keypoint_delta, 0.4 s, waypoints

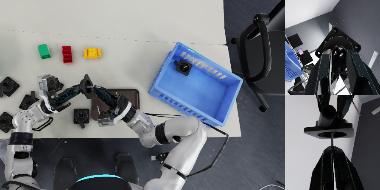R -7 659 155, -79 -28 55, -28 -63 -73, 2. L -60 675 160, 75 -54 37, -35 -81 -47, 17. Camera 860, 18 96 21, 98 -18 0

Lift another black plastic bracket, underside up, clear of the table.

R498499501498496496501502502 L501500502506514506494487490
